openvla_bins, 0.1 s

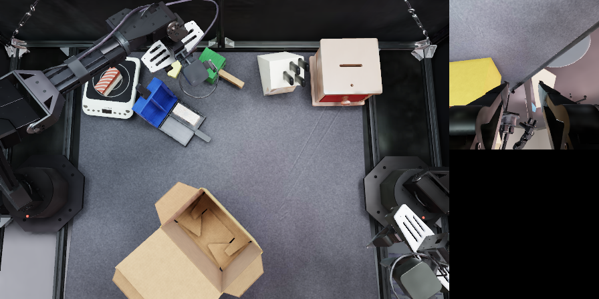R 301 205 603, -40 41 82, 58 81 -12, 34. L -124 -233 810, -4 10 99, 77 -63 10, 43. Camera 857, 0 -14 -99

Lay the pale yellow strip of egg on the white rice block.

128 128 128 128 128 128 159 126 127 129 127 130 142 204
